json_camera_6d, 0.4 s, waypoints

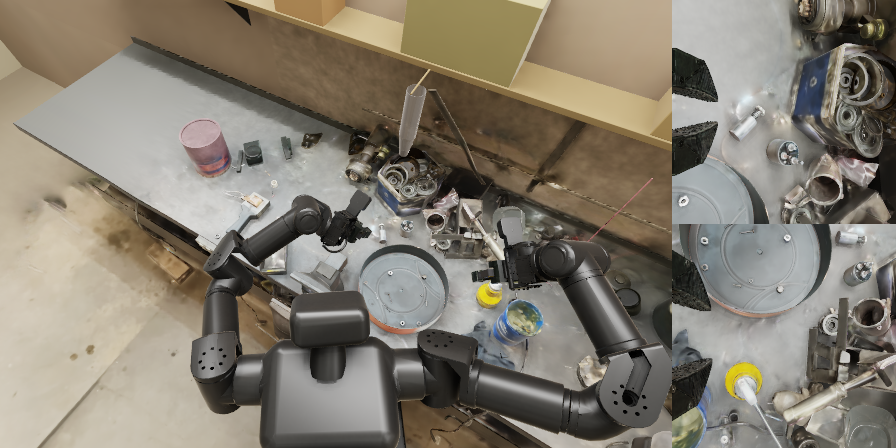R 431 154 1069, 1 25 97, 100 -4 0, 46. L 93 12 1284, 40 -2 92, 75 58 -31, 20. Camera 1287, -3 -53 -85
{"right": {"position": [0.431, 0.154, 1.069], "rotation": [-0.043, -0.968, 0.247, 0.999, -0.045, -0.003], "gripper": 0.046}, "left": {"position": [0.093, 0.012, 1.284], "rotation": [0.527, -0.815, -0.242, 0.752, 0.580, -0.314], "gripper": 0.020}}

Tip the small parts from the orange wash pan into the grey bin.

{"right": {"position": [0.431, 0.154, 1.069], "rotation": [-0.043, -0.968, 0.247, 0.999, -0.045, -0.004], "gripper": 0.047}, "left": {"position": [0.118, 0.105, 1.318], "rotation": [0.521, -0.840, -0.152, 0.762, 0.538, -0.360], "gripper": 0.031}}
